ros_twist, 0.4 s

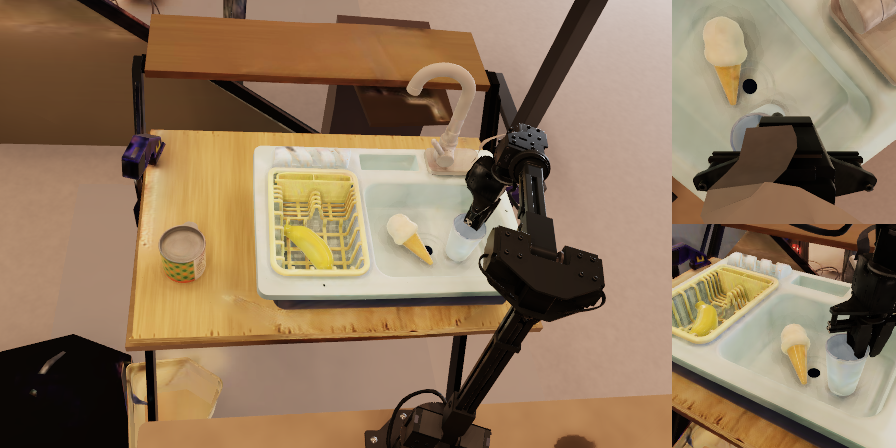R 310 -86 69, -5 8 -100, 74 -66 -9, 6. Camera -219 237 752, 59 -13 -80, -3 -99 14

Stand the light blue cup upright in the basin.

twist: {linear: {x: -0.001, y: 0.001, z: -0.005}, angular: {x: -0.01, y: 0.01, z: 0.01}}
gripper: {position: 0.024}
